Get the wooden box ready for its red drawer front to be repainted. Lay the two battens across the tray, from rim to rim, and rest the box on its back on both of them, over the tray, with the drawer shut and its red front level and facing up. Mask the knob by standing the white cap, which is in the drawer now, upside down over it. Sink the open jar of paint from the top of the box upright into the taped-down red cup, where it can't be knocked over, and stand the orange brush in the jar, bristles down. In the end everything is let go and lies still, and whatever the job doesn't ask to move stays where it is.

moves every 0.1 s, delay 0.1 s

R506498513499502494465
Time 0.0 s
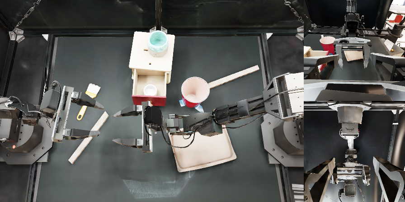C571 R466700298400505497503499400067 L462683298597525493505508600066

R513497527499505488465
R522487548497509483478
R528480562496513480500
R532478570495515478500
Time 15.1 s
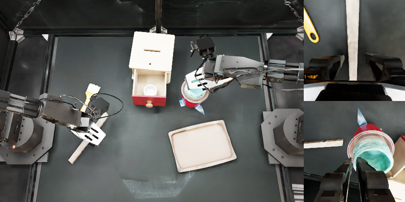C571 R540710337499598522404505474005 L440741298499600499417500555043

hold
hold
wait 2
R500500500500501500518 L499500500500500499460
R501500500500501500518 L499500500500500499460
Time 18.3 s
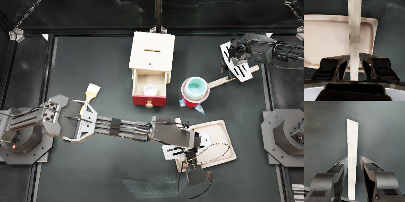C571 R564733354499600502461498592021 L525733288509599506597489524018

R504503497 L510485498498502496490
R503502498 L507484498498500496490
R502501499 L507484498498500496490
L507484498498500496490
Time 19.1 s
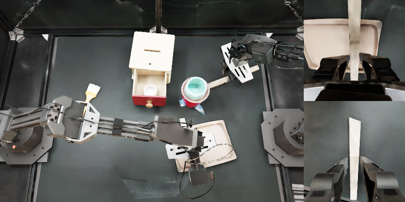C571 R565734354499600501461499592021 L527731288511599505597488522018

L502491499
L500495500
L500497500
L500498500
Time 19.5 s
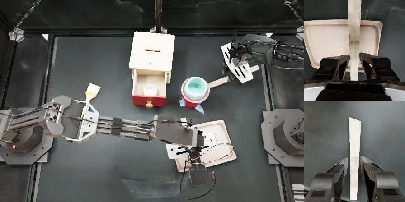C571 R565734354500600501461499592021 L528729288513599504597487522018

hold
hold
hold
hold
R513501505500501500520 L500511501
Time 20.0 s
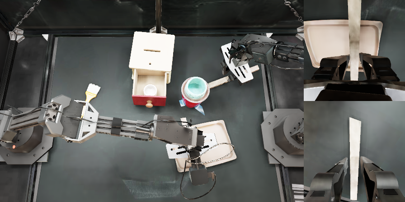C571 R565734354500600501461499592021 L528729288513599504597487522018

R525502510500501499520 L500521502500499500490
R527510512500501499511 L500525503
R521518510 L499524503500498501490
R511521505 L498520502
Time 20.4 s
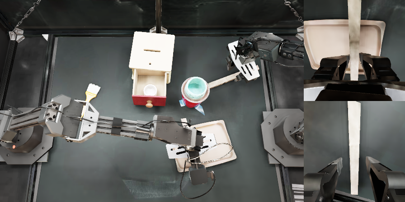C571 R572736357500600501463499593041 L529732288515599504596485522018

R505520502 L497517501
R501512500 L497515501
R501507499 L497515501
R501504499 L496515501
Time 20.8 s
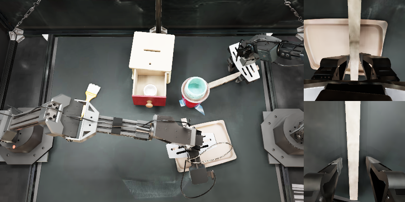C571 R573741358500600501463499593041 L529733289515599504596484523018

R501503499 L497515501
R501502500 L497513501
R501502500 L499508500
R501502499 L499504500
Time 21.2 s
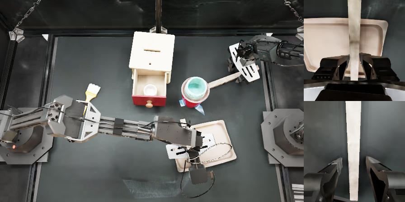C571 R574741358500600501463499593041 L528736289513599504596486524018

hold
hold
hold
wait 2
R500500500500501500460 L500500499500501500525
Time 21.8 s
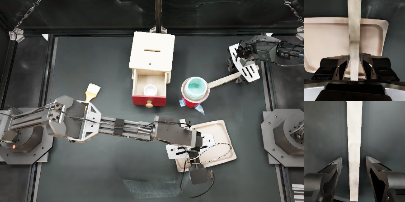C571 R574741357500600500463500593041 L528737289513599504596486524018

R500500500500501500460 L500500499500500499525
R500500500500500500473 L500500499500500500520
R500500500500500500483
R500500500500500500483 L501498500
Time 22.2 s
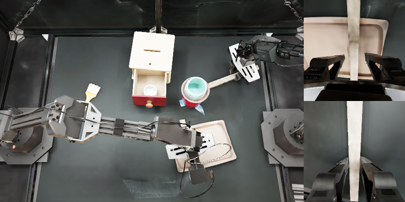C571 R574741357500600500463500593018 L528737289512599504596487524042

R500500500500500500483
L501498500
R500486500 L501484501
R500472499 L501469500
R503459487501494501490 L496453511500502498500
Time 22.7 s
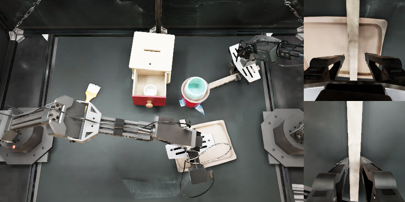C571 R575739356501600499463501593018 L527735289511599505596488524042

R505455476502488502490 L490441521500504496500
R499464454501476501490 L482434536500506495500
R491475437500467500490 L474438548500507495500
R479487431500461500490 L467448556500507496500
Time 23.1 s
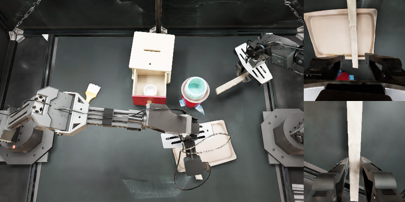C571 R576727347500600500446500584018 L523719296514599504597485517042

R473493433500460500490 L464455559500508495500
R472497435500461500490 L462470561500508495500
R473499435500461500490 L460481563500508495500
R477500436500461500490 L462497558500507496500
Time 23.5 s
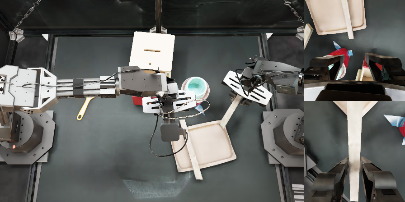C571 R566724321500600500411500545018 L510705319521598502598479505042

R479501435500460500490 L466506552499507497500
R478506441501462500490 L472513540499505498500
R474509447501464500490 L476516532499504498500
R468510463500471501490 L483514521
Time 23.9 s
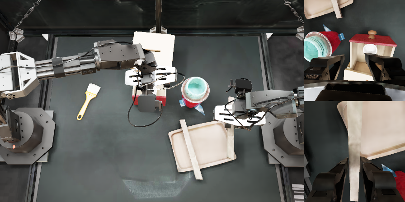C571 R561726302501600500400501506018 L501707335524597501597476498042

R466510476500477501490 L488511514
R471508487500486501490 L492507506
R477506491500491501490 L495503501
R485502494500495502490 L496501499
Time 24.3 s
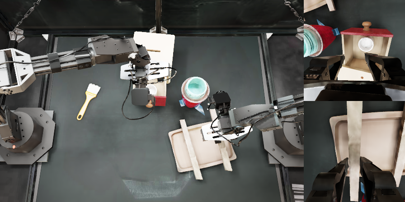C571 R552731295501600500402501480018 L498710339526597500597474497042

R490499495500497502490 L497501500
R493497497 L497501500
R494497497 L497501500
R494496497 L497502500
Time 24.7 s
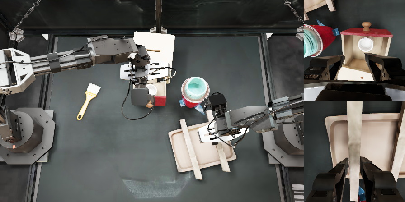C571 R551731295501600500402501478018 L497710339525597500597475497042

R494496497 L498501501
R496498498
R498499498
hold
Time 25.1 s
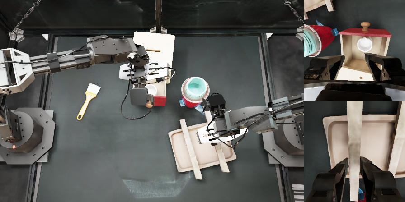C571 R549730294500600500403500477018 L497711339525597500597475497042

hold
hold
hold
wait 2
R500510500 L501514500500501500480
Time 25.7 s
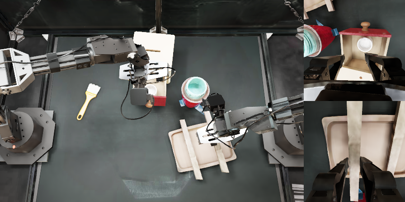C571 R549730294500600500403500477018 L497710339525597500597475497042

R500521500 L503529500500501500480
R501523500 L503541500500500500489
R503520501 L503551500
R505513501 L503548499
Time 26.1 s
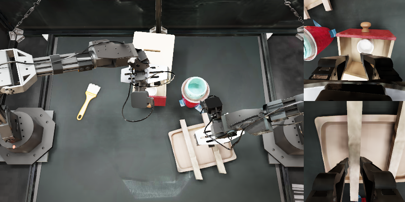C571 R548736293499600500403499477018 L498720339527596500596473496023

R505507501 L503542499
R505504501 L502534500
R505504502 L502528499
R506504502 L501519498
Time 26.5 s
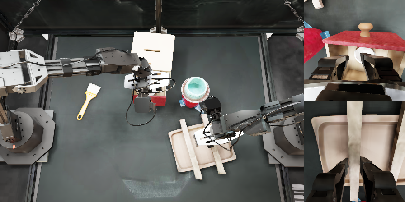C571 R547737293498600500403499477018 L499729339527596500596473496023

R506503502 L500513498
R503502501 L500509498
R502501501 L499509498
R502501501 L499509498
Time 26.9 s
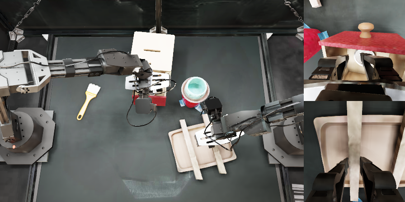C571 R549738294499600500403500476018 L499731340527596500596473496023

L499509498
L499506499
L499504499
L500502499
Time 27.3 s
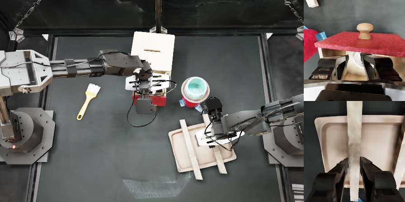C571 R549738294500600500403500476018 L499733339526597500597474496023

hold
hold
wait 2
R500500500500500500525 L500500500500500500477
R500500500500500500525 L500500500500500500477
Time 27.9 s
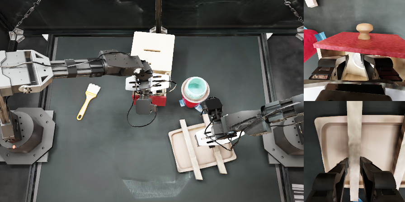C571 R549738294500600500403500476020 L499733339526597500597474496017

R500500500500500500519 L500500500500500500490
L500500500500500500494
L500500500500500500494
L500500500500500500494
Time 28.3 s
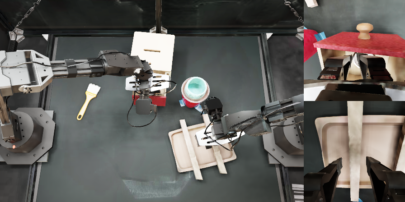C571 R549738294500600500403500476041 L499733339526597500597474496007

hold
R500485500500499500500 L499485500
R500470501500498499500 L497470500
R497459504503485492500 L498450501
R495455508506473485500 L503433503501499497494
R489462512512465478500 L503426500503499493494
